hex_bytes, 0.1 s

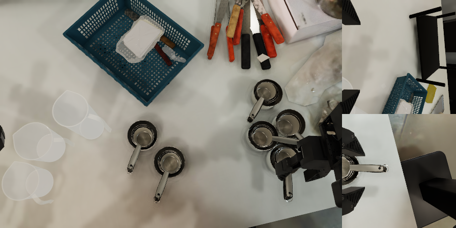R 316 744 43, -1 97 -26, -100 0 4, 58. L -457 674 166, 13 60 79, 99 -3 -14, 108. Camera 866, 0 96 27, 100 0 0

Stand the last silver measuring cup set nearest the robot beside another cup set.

8038148057F87FE7FC746800800800800800800000
